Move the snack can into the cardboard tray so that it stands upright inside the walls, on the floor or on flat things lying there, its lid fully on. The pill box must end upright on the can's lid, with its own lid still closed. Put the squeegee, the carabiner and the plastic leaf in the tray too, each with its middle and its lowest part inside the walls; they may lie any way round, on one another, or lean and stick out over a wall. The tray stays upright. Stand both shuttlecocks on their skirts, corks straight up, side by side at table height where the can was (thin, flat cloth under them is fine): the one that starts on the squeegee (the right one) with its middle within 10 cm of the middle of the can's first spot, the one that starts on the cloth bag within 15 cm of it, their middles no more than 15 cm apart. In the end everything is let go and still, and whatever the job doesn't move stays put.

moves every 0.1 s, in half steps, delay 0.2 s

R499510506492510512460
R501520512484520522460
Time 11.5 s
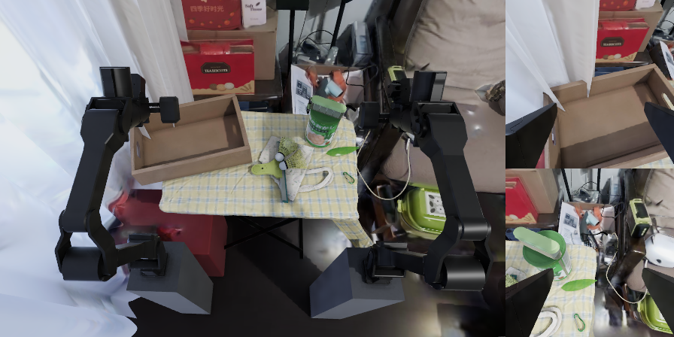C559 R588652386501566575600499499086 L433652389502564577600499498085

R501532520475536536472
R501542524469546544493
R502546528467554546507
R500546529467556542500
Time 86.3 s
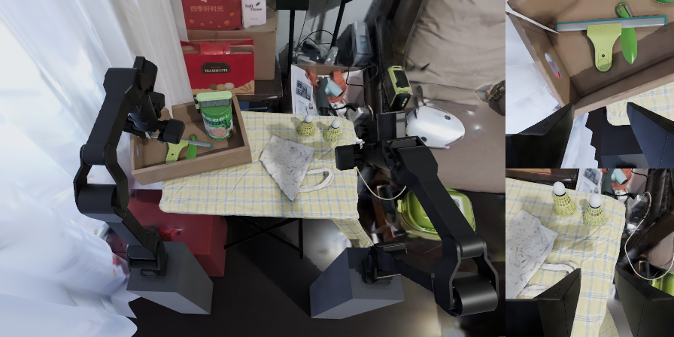C559 R575679371491579561599500514032 L429676377490599511597512477051

done
